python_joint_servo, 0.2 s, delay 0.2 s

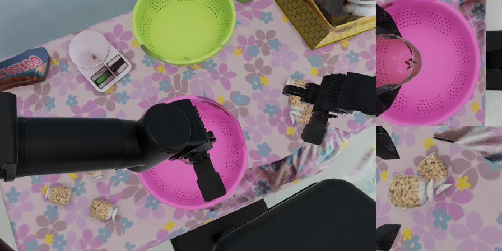R joints 72 -103 -21 -128 43 22 49, 288 -381 92, 23 -19 -95, 63 78 0, 103. L joints 68 159 51 -129 1 13 -54, 260 23 206, 0 0 -100, 0 100 0, 78. Camera 196 57 951, 17 -7 -98, -38 -92 0
right.servo_j([1.254, -1.799, -0.358, -2.228, 0.753, 0.382, 0.856])
right.gripper.move(0.103)
left.servo_j([1.183, 2.779, 0.891, -2.258, 0.024, 0.221, -0.943])
left.gripper.move(0.078)

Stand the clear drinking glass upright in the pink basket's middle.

right.servo_j([1.268, -1.815, -0.361, -2.218, 0.742, 0.391, 0.842])
right.gripper.move(0.079)
left.servo_j([1.231, 2.807, 0.858, -2.226, -0.013, 0.238, -0.913])
left.gripper.move(0.066)
